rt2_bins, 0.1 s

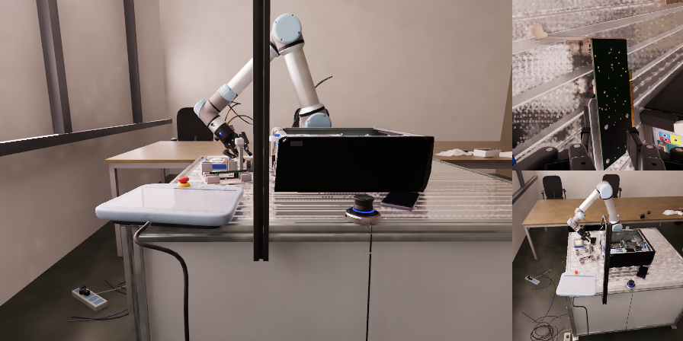R 196 -319 40, 24 67 -70, 24 66 71, 40. Camera 1559 -277 255, -98 0 -20, 0 100 0

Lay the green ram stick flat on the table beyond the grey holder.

0 131 125 137 124 124 141 141
